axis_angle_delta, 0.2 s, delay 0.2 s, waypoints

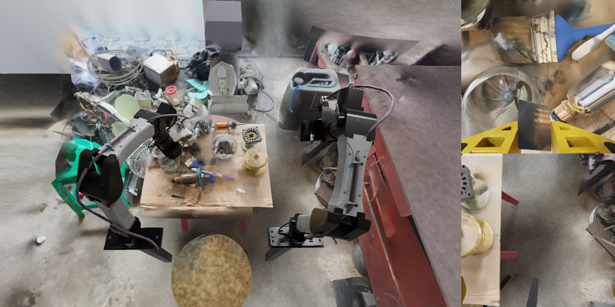R 273 -350 322, 48 1 -88, 1 -100 -1, 94. L 311 168 125, 5 -17 -98, -72 -68 8, 17. Camera -184 -35 988, 50 -3 -87, -1 -100 2

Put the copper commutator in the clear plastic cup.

right position: 0.0 0.0 0.0; rotation: 0.04 -0.99 -0.13 0.1
left position: 0.6 1.8 1.8; rotation: 0.49 -0.87 -0.10 4.7; gripper: 0.0
